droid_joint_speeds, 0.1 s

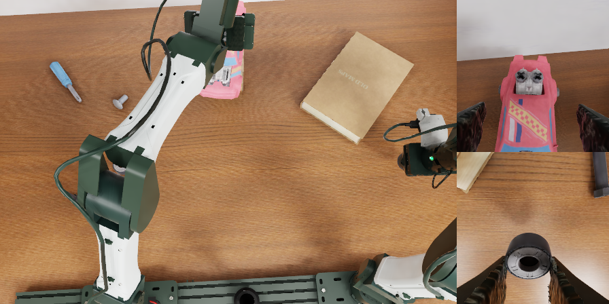R joints -34 91 53 -43 -9 -32, 261 -386 67, 23 4 -97, -1 -100 -4, 43. L joints -26 121 107 -26 -12 -12, 546 21 214, 77 -14 -62, -15 -99 4, 91. Camera 16 28 886, 33 -1 -94, -5 -100 -1

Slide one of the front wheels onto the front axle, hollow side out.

[0.15, -0.07, -0.05, 0.09, -0.25, -0.08, 0.65, 0.00, 0.01, 0.02, -0.03, -0.02, 0.00, 0.02]
